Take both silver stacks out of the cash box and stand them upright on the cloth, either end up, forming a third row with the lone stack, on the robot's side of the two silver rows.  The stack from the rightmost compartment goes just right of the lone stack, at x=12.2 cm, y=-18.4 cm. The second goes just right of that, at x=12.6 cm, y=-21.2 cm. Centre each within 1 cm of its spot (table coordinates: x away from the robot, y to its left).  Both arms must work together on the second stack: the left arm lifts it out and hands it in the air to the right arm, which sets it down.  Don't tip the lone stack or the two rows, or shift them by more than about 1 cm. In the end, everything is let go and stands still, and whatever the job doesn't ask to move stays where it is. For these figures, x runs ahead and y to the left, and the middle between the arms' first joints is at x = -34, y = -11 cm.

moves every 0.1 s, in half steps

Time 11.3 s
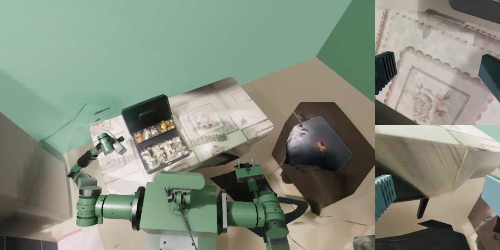C557 R599809386503539592596473508086e616802240 L399790398500595531572521434086e345778349

R476474503488490495460
R452442506476482491460
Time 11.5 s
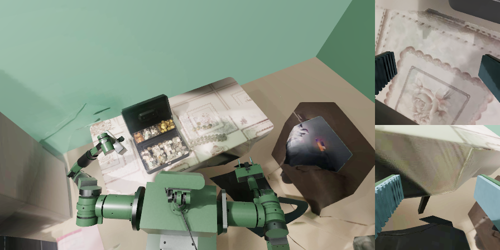C557 R597807386501547588595471515061e619804248 L399790398500595531572521434086e345778349

R442424511476478491467
R442426511476478491487
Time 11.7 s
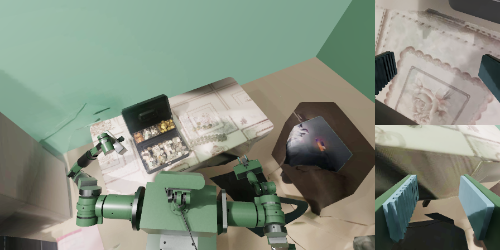C557 R591801386496556583592470525039e622809266 L399790398500595531572521434086e345778349

R444426511476478491500
R443424513476478491500
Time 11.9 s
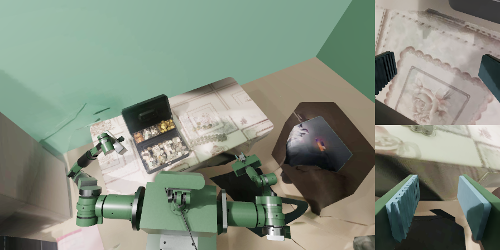C557 R585794387491565575588470536038e621811290 L399790398500595531572521434086e345778349

R443424513476478491500
R441424513476478491500
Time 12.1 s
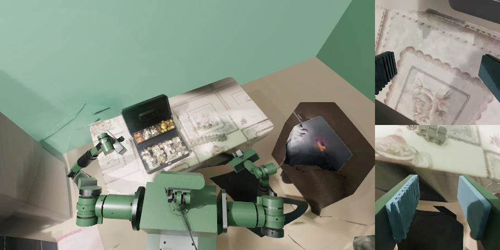C557 R581789387489571569585471544038e619809310 L399790398500595531572521434086e345778349

R464452510488488495500
R486478507
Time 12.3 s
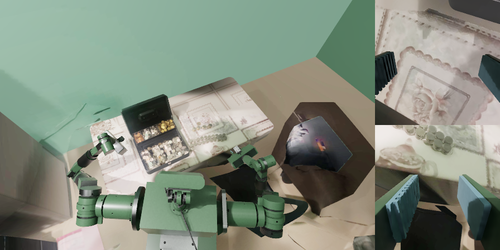C557 R577783389487575565582472550038e614804327 L399790398500595531572521434086e345778349

R498496500
hold
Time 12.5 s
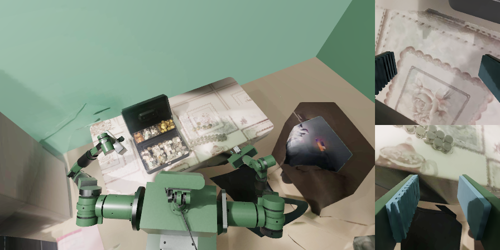C557 R577783389487575564582472550038e614804328 L399790398500595531572521434086e345778349

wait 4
R492502504500498502500e496500500
R475504513496496504500e487498513
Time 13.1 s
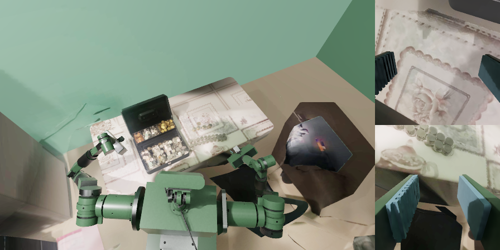C557 R575783389486575564582472551038e613804328 L399790398500595531572521434086e345778349

R451506524490490506500e472492531
R426506536486486509500e458486546
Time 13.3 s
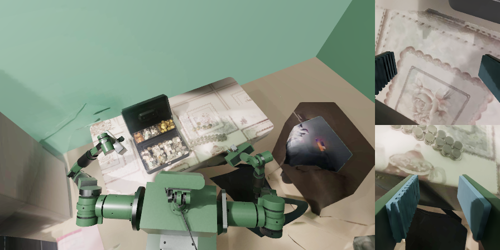C557 R569784392481578560580477555038e610803332 L399790398500595531572521434086e345778349

R402506541483482511500e447480557
R384506542478478509500e435472565
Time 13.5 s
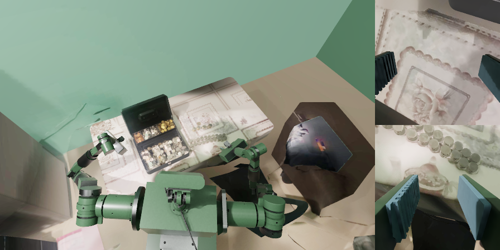C557 R558785397474581552577484562038e604801338 L399790398500595531572521434086e345778349

R368506539476474505500e428464572
R356504533476472503500e422456572
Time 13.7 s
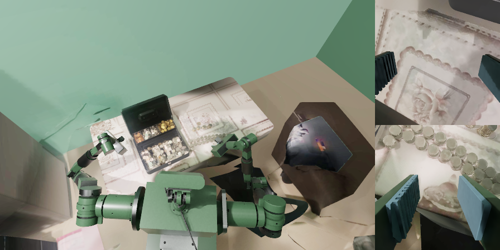C557 R544786401468585542571492570038e596797345 L399790398500595531572521434086e345778349

R349502526476474499500e418448572
R351504516476474493500e415440568
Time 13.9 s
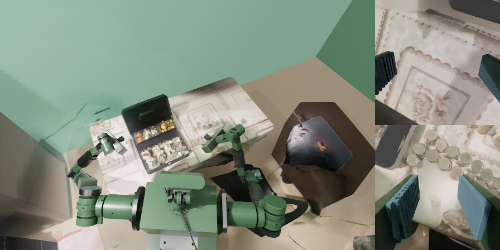C557 R529787403466589530564498577038e588791352 L399790398500595531572521434086e345778349

R358504505477474487500e415434564
R368506497481478483500e419430556
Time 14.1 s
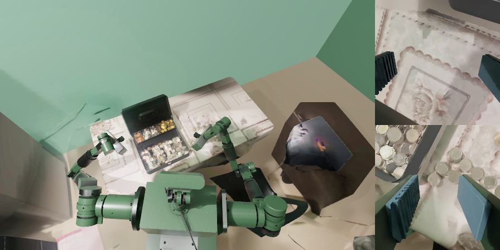C557 R514788403469593520556501583038e579784359 L399790398500595531572521434086e345778349

R382508494483482481500e422430546
R401510491485486479500e426432538
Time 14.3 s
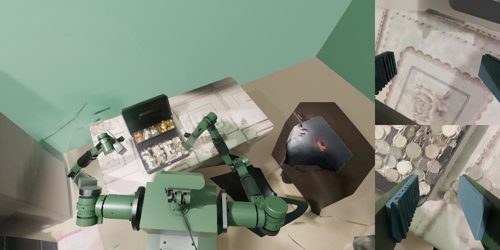C557 R503789403475596512552503586038e571777363 L399790398500595531572521434086e345778349

R419510490489488479500e433438529
R437508491493492480500e445444521
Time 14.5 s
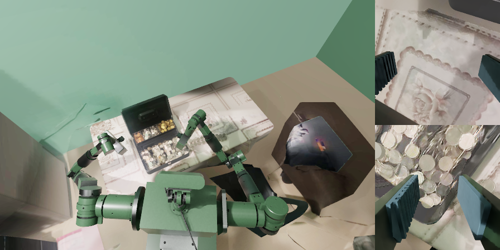C557 R495790402482598507549502587038e565771366 L399790398500595531572521434086e345778349

R454508492495496482500e455454514
R468506496497496486500e466466510
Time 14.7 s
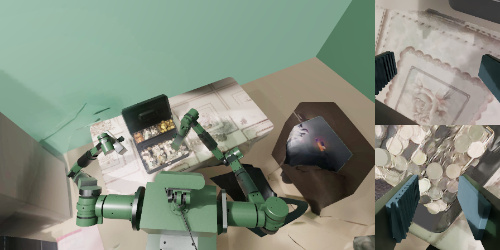C557 R491791401488599506547501588038e561767367 L399790398500595531572521434086e345778349

R482502497500498492500e480480505
R494500500e494492502
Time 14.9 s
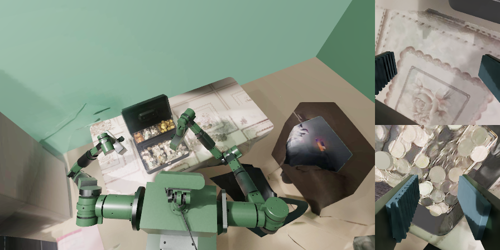C557 R490791401490599505547500588038e559765368 L399790398500595531572521434086e345778349

hold
hold
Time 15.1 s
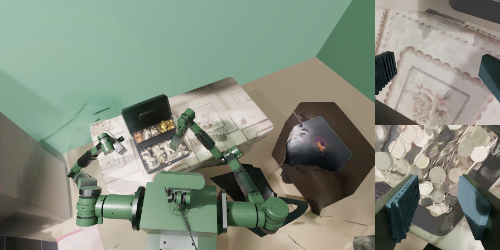C557 R490791401490599506547500588038e559765368 L399790398500595531572521434086e345778349

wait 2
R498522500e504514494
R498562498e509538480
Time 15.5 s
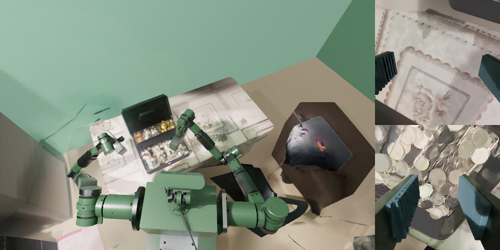C557 R489794401490599506547499588038e559767367 L399790398500595531572521434086e345778349

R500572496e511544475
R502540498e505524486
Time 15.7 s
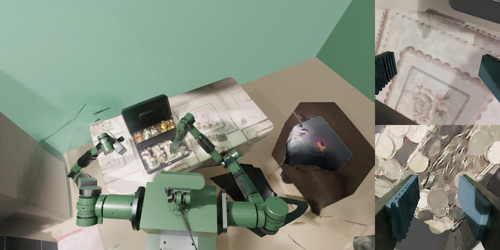C557 R489802400490599505547500588038e560771365 L399790398500595531572521434086e345778349

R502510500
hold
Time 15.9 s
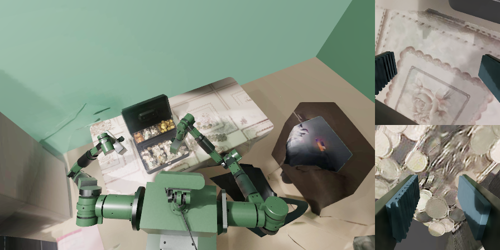C557 R489802400490599505547500588038e560771365 L399790398500595531572521434086e345778349

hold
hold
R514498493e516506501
